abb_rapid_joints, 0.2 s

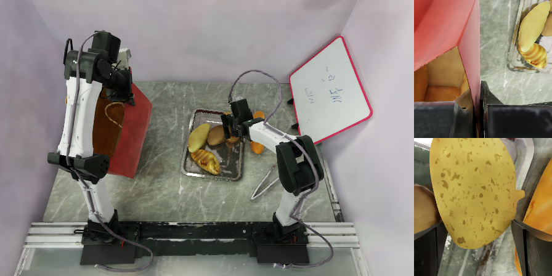R joints 22 105 67 -14 10 3, 419 -167 58, 63 6 -77, 22 -97 10, 71. L joints -12 112 146 -96 3 -14, 359 217 322, 46 -14 -88, 1 -99 17, 3. Camera -166 -12 971, 51 -3 -86, -1 -100 3
T_ROB_R: MoveAbsJ [21.6,105.4,67.0,-13.8,10.0,3.3], vmax, fine, tool0;
T_ROB_R: g_MoveTo 70.6;
T_ROB_L: MoveAbsJ [-12.5,112.0,146.1,-96.2,3.2,-14.5], vmax, fine, tool0;
T_ROB_L: g_MoveTo 2.8;

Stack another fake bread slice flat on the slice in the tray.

T_ROB_R: MoveAbsJ [21.8,106.4,66.0,-12.9,11.8,4.5], vmax, fine, tool0;
T_ROB_R: g_MoveTo 65.7;
T_ROB_L: g_MoveTo 0.0;
